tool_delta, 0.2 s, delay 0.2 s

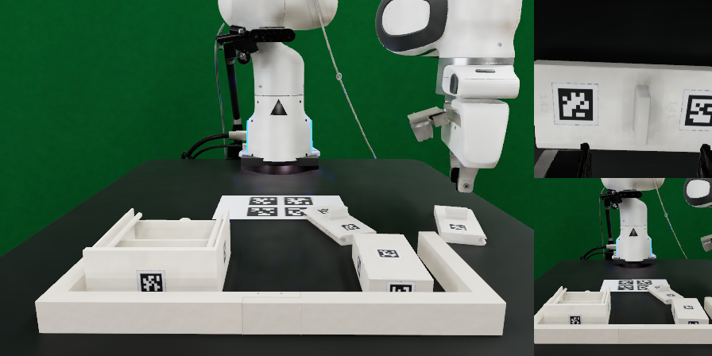R 267 138 588, 0 100 3, 23 -3 97, 42. Camera 214, 0 23 97, 100 0 0

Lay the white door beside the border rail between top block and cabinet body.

R501503513502499506499
